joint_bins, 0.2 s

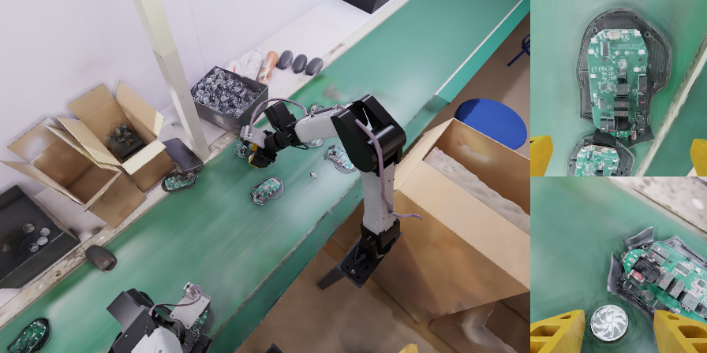R joints -9 117 65 -7 -28 -38, 461 -220 23, 53 40 -75, 60 -80 0, 44. L joints 8 80 45 -55 0 83, 207 261 59, -1 0 -100, -96 -27 1, 90. Camera 80 115 811, 33 -34 -88, -72 -70 0

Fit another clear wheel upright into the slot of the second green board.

128 128 128 128 128 128 110 128 128 128 128 128 128 242
